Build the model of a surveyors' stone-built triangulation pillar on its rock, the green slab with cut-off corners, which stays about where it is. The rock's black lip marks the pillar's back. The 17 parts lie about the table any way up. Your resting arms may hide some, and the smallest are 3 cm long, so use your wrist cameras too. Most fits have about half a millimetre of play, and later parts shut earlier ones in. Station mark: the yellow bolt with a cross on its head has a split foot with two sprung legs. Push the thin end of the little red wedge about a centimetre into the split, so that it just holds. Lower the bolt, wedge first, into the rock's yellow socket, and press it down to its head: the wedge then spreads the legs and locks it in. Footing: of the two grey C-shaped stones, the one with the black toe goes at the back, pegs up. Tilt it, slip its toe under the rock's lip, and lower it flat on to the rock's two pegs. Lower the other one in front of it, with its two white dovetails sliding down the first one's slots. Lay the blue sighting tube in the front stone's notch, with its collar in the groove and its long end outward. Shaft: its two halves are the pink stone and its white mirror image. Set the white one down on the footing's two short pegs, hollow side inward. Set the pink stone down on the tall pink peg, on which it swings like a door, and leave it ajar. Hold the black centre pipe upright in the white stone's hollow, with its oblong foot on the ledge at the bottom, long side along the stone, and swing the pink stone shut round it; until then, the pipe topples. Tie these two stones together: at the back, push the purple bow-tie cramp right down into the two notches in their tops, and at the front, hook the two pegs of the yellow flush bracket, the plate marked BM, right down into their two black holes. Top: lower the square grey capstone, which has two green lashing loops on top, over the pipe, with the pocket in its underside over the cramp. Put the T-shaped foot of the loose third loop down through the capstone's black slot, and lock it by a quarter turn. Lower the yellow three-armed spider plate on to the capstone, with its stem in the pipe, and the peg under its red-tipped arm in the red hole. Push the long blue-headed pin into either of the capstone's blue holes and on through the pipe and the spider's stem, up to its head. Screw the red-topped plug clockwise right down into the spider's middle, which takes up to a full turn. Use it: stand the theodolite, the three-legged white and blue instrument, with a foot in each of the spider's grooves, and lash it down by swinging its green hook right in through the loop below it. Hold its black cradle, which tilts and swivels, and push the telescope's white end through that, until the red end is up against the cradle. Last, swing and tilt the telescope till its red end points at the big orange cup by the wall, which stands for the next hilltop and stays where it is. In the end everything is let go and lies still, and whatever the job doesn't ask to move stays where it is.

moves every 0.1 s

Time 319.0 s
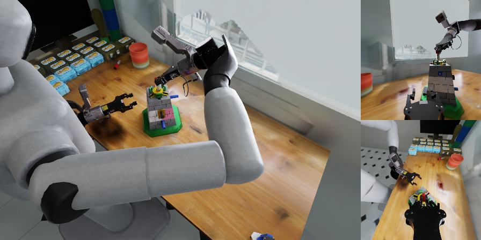C551 R478621395433565537548500587009e524580291 L447657405589491544545500411051e331616404

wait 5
R498501499
R497502499499500500491
R496503498498500499491
R495503498
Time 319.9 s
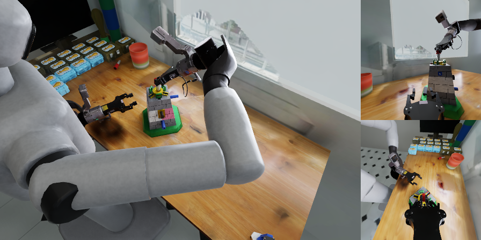C551 R477621395434566536549501587009e524579291 L447657405589491544545500411051e331616404

R496503499
R499505500
R500506500e500495500
R500506500e500495500
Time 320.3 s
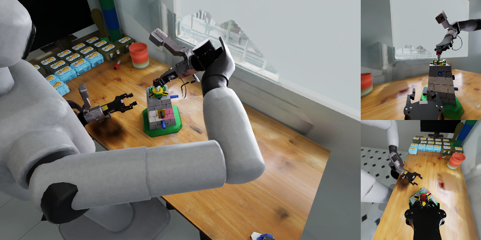C551 R476623394434566536548501587009e524579291 L447657405589491544545500411051e331616404

R501505500
R500505501
R500506500
R500508500
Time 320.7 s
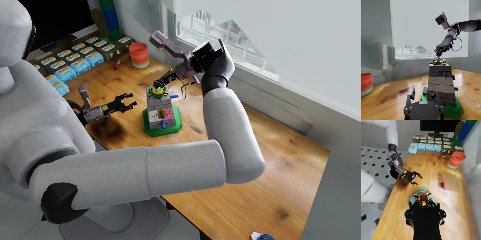C551 R476624394434566536549501587009e524579291 L447657405589491544545500411051e331616404

R500506500
R500506500
R500507500
R500506500
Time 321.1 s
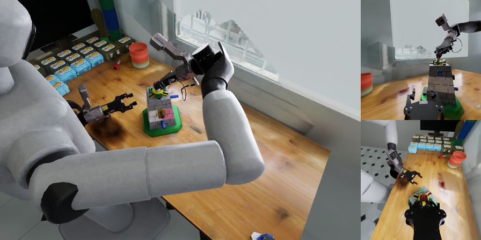C551 R476626395434566536549501587009e524579291 L447657405589491544545500411051e331616404

R500507500
R500509500e500497501
R499507499e500496501
R500504499
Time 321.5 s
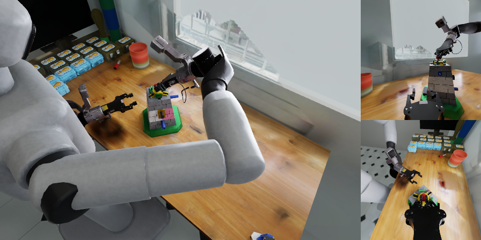C551 R477629395434566536549501587009e524579291 L447657405589491544545500411051e331616404

R499503499
R499504500
R499504500
R499504499
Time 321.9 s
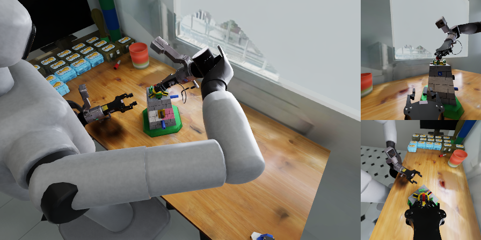C551 R477629395434566536549501587009e524579291 L447657405589491544545500411051e331616404

R499504499
R500505499
R500500500
hold
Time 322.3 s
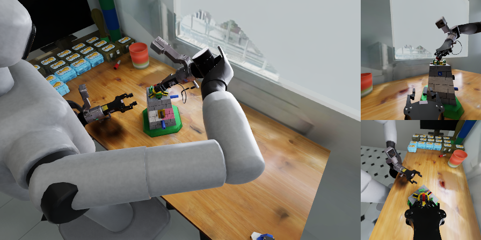C551 R477629395434566536549500587009e524579291 L447657405589491544545500411051e331616404

hold
hold
hold
R500501500501502500491
R500501500501505500491
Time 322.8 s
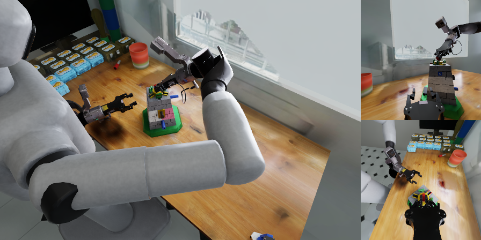C551 R477629395435566538550500586009e524579290 L447657405589491544545500411051e331616404

R500501499500508500491
R500501500500509500491
R500501500500510500491
R500501499500512500491
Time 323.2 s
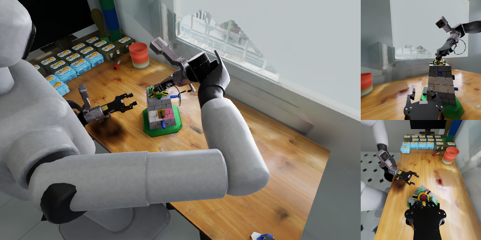C551 R477629395441566546562500578009e524580285 L447657405589491544545500411051e331616404

R500501499500514500491
R499501499500515500491
R499501499500516500491
R499501499500515500491
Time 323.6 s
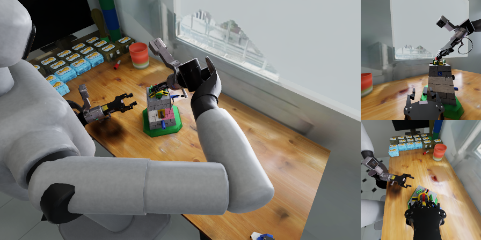C551 R477629395453566558578501562009e525582279 L447657405589491544545500411051e331616404

R499501499500515500491
R499501499501515500491e499515490
R499501499501515500491e498516492
R499501499500515500491
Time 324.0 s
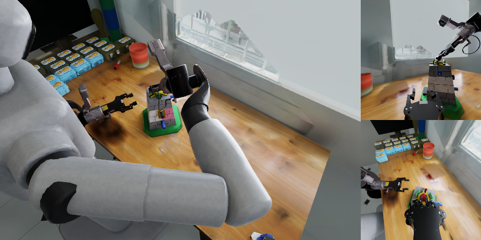C551 R477630395467566568590500543009e524587275 L447657405589491544545500411051e331616404

R499501499500515500491
R498501499500515500491
R498501499500515500491
R498501499500514500491
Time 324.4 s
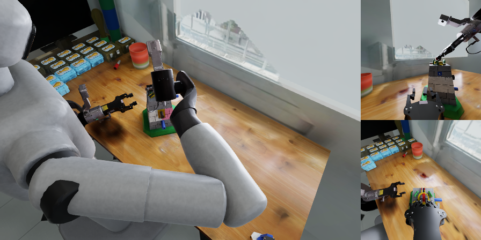C551 R477630395483566573598500522009e524590276 L447657405589491544545500411051e331616404

R498501500500514500491
R498501500500515500491
R498501500500515500491e497516515
R498501499500515500491e496516517
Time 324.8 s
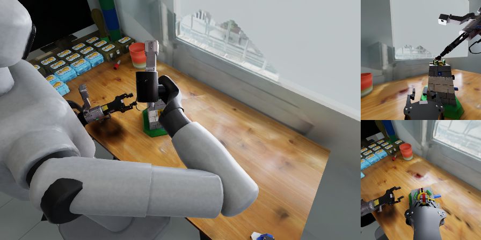C551 R477630395501566575600500499009e523594282 L447657405589491544545500411051e331616404

R498501500500515500491
R498501500500515500491
R498501500500515500491
R498501500500514500491
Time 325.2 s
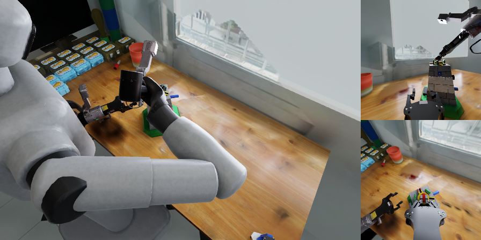C551 R478630395518566573597500477009e521596291 L447657405589491544545500411051e331616404

R498501500500514500491
R498501500500515501491e502439535
R498501500499513500491e499416537
R500500500499511497491
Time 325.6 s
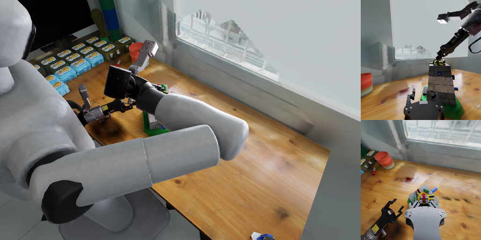C551 R477630395532566568590502456009e520579303 L447657405589491544545500411051e331616404

R499500500499507497491
R499500500499503498491e490472514
hold
hold
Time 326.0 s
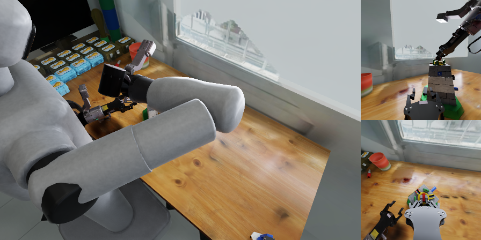C551 R477630395536566566587500452009e517567309 L447657405589491544545500411051e331616404

hold
hold
R499501500500500500528
R500501500500500500528
R500500500500500500524
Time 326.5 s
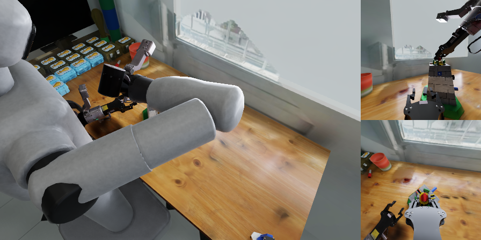C551 R477630396536566566588500452032e517567309 L447657405589491544545500411051e331616404

R501501499500501500507
hold
hold
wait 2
R500495499
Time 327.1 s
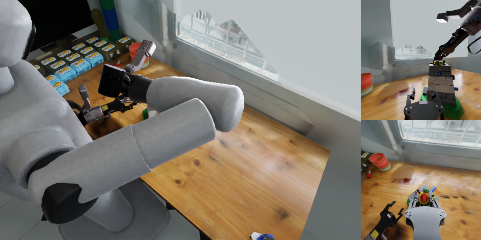C551 R477630395537566566587500451035e517567308 L447657405589491544545500411051e331616404

R500488500
R500485502501491500500
R500486502501483500500e510483467
R504491500501482500500e510487461
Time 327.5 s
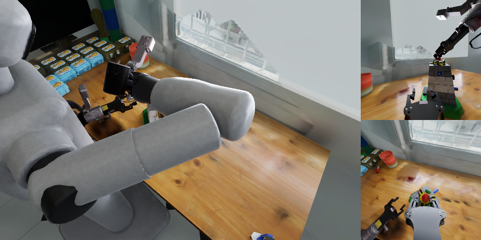C551 R476626396524566571594501467036e519564301 L447657405589491544545500411051e331616404

R505494500501482499500
R504499499500482500500
R504499499500482500500
R505498500501483500500
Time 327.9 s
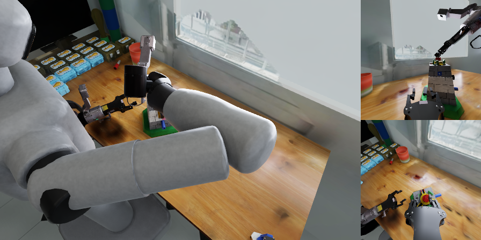C551 R475626396503566575600501495036e522563287 L447657405589491544545500411051e331616404

R506498501501483500500
R505498500500482500500e503509477
R506498500500483499500e503510481
R505498501501483500500
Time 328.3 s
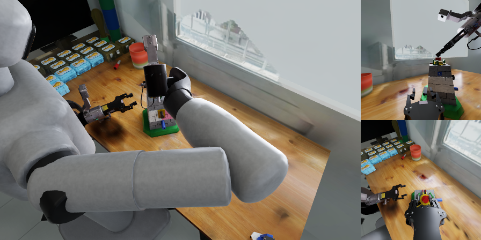C551 R475625396482565574597500523036e524566279 L447657405589491544545500411051e331616404

R503498501501482501500
R505499501500483500500
R505500501500483500500
R505499501501482500500
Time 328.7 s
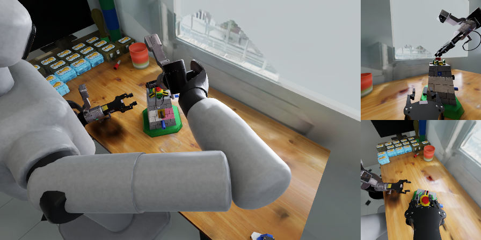C551 R475625396462565566587501549036e524566278 L447657405589491544545500411051e331616404

R504499502501482500500
R504499502500482499500
R503499502500482499500
R504498502501482500500e500505518
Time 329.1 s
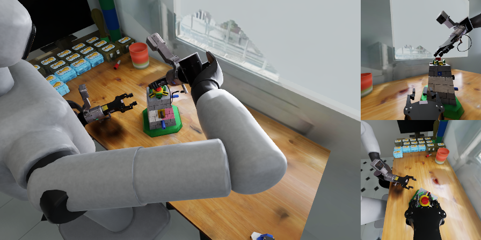C551 R475625395445565553570500571036e523565283 L447657405589491544545500411051e331616404

R504499502501482500500e500507520
R502499503500482500500
R501498503500481500500
R502502503501489500500
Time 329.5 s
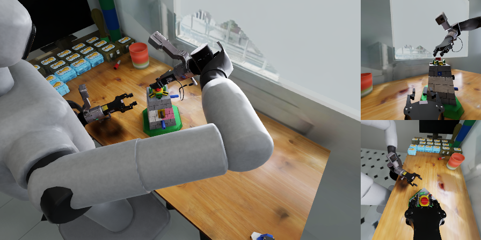C551 R475625395433564538549500587036e522567292 L447657405589491544545500411051e331616404

R503507503
R501508500
R502505501
R501505501
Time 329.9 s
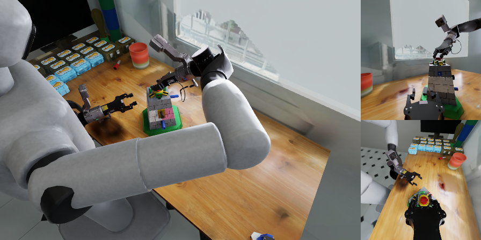C551 R475628396433564537548500588036e522568293 L447657405589491544545500411051e331616404

R501506501
R501507500
R501504500
R502501501
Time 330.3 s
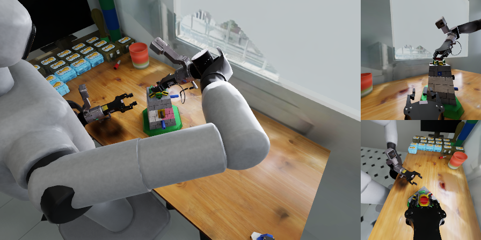C551 R475630396433564537548500588036e522569294 L447657405589491544545500411051e331616404

hold
hold
hold
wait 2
R500500500500500500464
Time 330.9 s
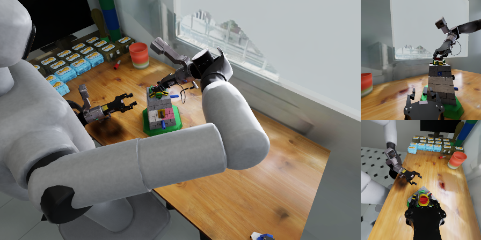C551 R475630396433564537548500588031e522569294 L447657405589491544545500411051e331616404

R500500500500500500464
R500500500500500500474
R500500500500500500474
R500500500500500500474
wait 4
R500500500500503500490
R500500500500505500490
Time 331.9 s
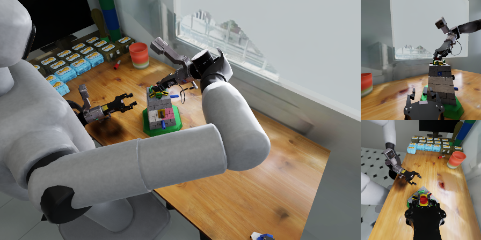C551 R475630396434564539550500586026e523569292 L447657405589491544545500411051e331616404

R500500500500507500490
R500500500500509500490
R500500500500511500490
R500500500500513499490
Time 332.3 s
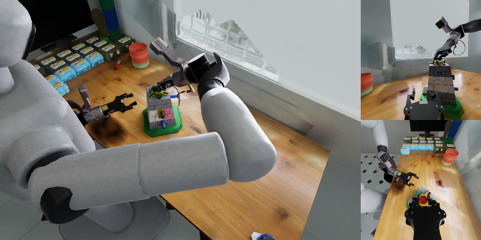C551 R476630396440564548562500578026e523569287 L447657405589491544545500411051e331616404

R500500500500514499490
R501500500500515500490
R501500500500515500490
R500500499500515500490
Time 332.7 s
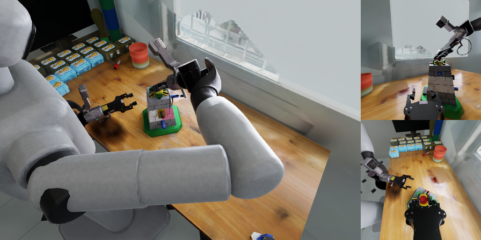C551 R476630397452564559578500563026e524570281 L447657405589491544545500411051e331616404

R500500499500515500490e502511486
R500500499500515500490e502513488
R500500499500515500490
R500500499500515500490
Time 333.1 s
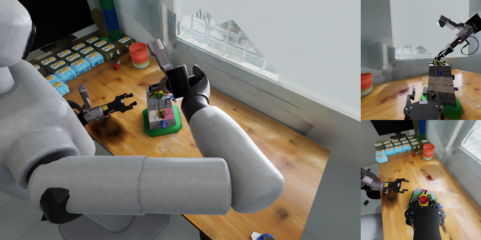C551 R476630397467565569590500544026e525573277 L447657405589491544545500411051e331616404

R500500499500515500490
R500500499500515500490
R500500499500515500490
R499500500500515499490
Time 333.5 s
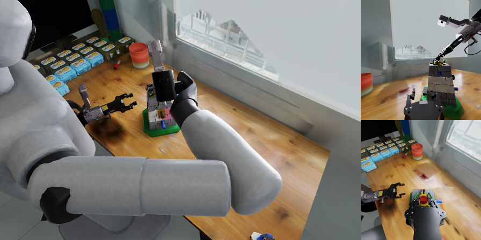C551 R477630397483565574598500522026e525575278 L447657405589491544545500411051e331616404

R499500500500515499490
R499500500501514500490e500511511
R499500499501514500490e500512513
R499501500500515500490
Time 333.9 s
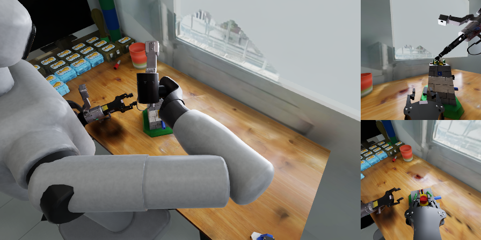C551 R478630397501564577600500500026e525578283 L447657405589491544545500411051e331616404

R499501500500515500490
R499500500500515500490
R499500500500515500490
R499500500500514500490
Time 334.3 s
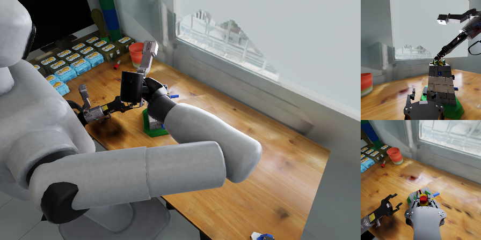C551 R478630397518564575597500477026e523580292 L447657405589491544545500411051e331616404

R498500500500511500490
R498500500500508500490
R498500500500504500490
Re499494504
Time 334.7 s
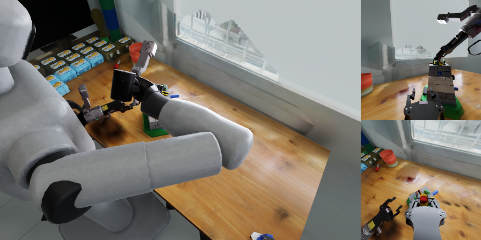C551 R478630396525564572594500467026e522581298 L447657405589491544545500411051e331616404

Re500493501
hold
hold
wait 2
R500500500500500500514
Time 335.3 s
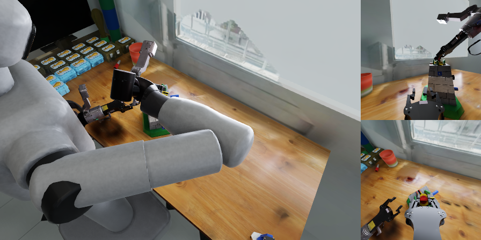C551 R478630396525564572594499467026e522580298 L447657405589491544545500411051e331616404

R500500500500500500511
R500500500500500500510
hold
hold
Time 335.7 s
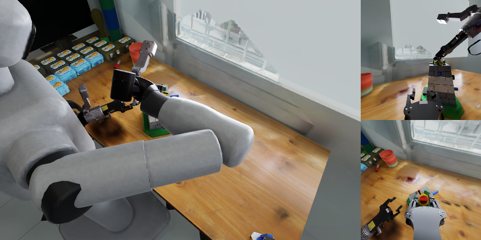C551 R478630396525564572594499467036e522579298 L447657405589491544545500411051e331616404

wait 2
R500494500
R500488500
R500486501500492500500
R499488501500484500500e506483470
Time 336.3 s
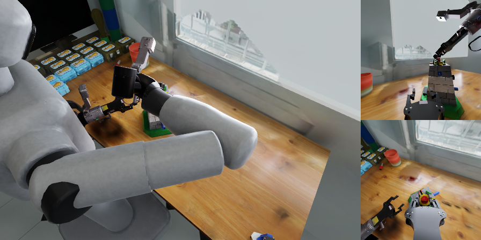C551 R476627397518565574597500476036e523577295 L447657405589491544545500411051e331616404

R504492500501482500500e506487464
R504495500501481499500
R505500498500482499500
R506500499500483499500
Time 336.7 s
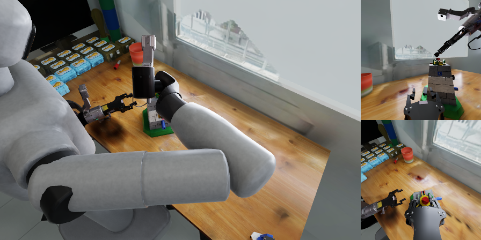C551 R475625397496564577600500505036e524574282 L447657405589491544545500411051e331616404

R505501499500483500500
R505500499500483500500
R505501499499483500500
R505500500499482500500e500504494
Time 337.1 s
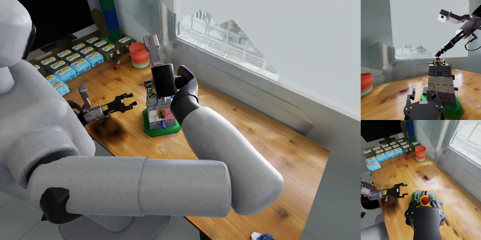C551 R475625396475564572594500533036e525574277 L447657405589491544545500411051e331616404

R505500501500482499500e500505498
R504500501500483500500
R503500500500483500500
R503500501500482500500
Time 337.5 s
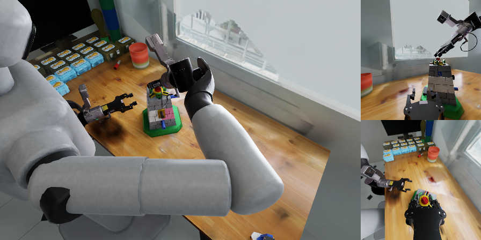C551 R475625396456564563582500558036e525574278 L447657405589491544545500411051e331616404

R503500501500482500500
R503501501500482500500
R503501501500482500500
R503501502500482499500
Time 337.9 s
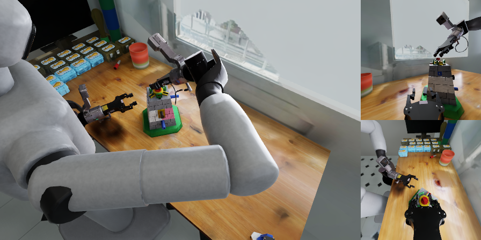C551 R475625395440564548562500578036e524573285 L447657405589491544545500411051e331616404

R503500502500482499500
R502500502500481500500e496505527
R502501502500481500500e495506529
R500501502500482500500
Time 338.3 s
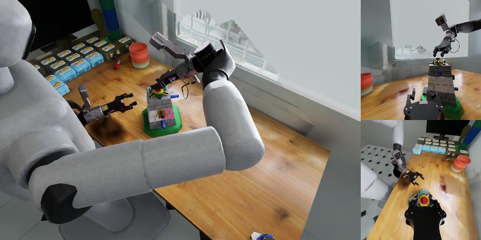C551 R475625395429564529537500593036e522573296 L447657405589491544545500411051e331616404

R501504502500490500500
R501508503
R501510500
R500506500
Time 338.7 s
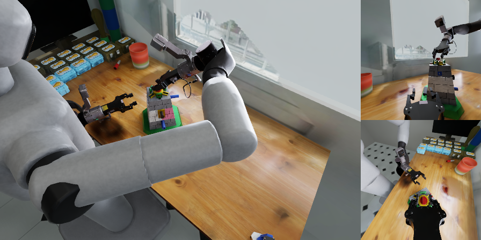C551 R475627395427564525532500595036e521574300 L447657405589491544545500411051e331616404

R501506501
R501507501e499494501
R501509500e499494501
R502505500
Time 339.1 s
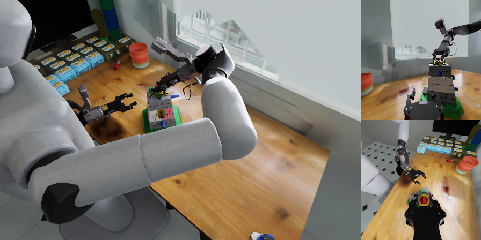C551 R475630395427564524532500595036e521573301 L447657405589491544545500411051e331616404

R501502501
hold
hold
hold
R501500501500501499463
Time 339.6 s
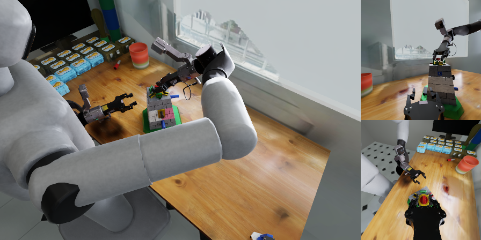C551 R475630395427564525532500595030e521573301 L447657405589491544545500411051e331616404

R501500501500501500463
R500500500500500500475
R500500499500500500491
R500500499500500500492
R500500500500500500492
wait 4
R500500500500502500492
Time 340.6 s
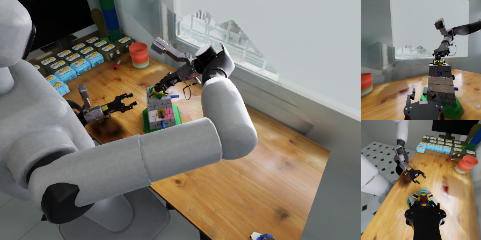C551 R475630396428564525533500594009e521573300 L447657405589491544545500411051e331616404

R500500500500505500492
R500500500500508500492
R500500500500509500492
R500500500501510500492
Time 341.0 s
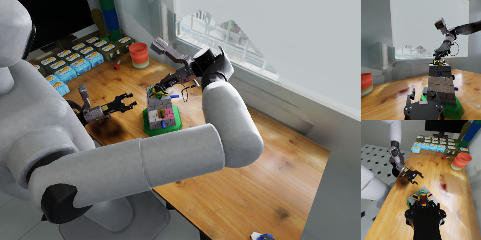C551 R475630396431564533544500590009e522573295 L447657405589491544545500411051e331616404

R501500500501512500492
R501500500500514500492
R501500500500515500492
R500500500500516499492
